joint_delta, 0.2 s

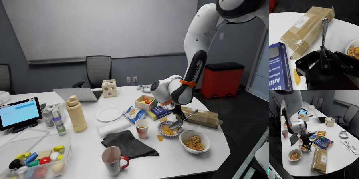R joints -6 34 15 -128 -55 126 -8, 427 -34 80, -20 -58 -79, -90 43 -9, 7. Camera 18 590 630, 77 -48 -42, -56 -83 -7

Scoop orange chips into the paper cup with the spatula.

R492491500485493520500494
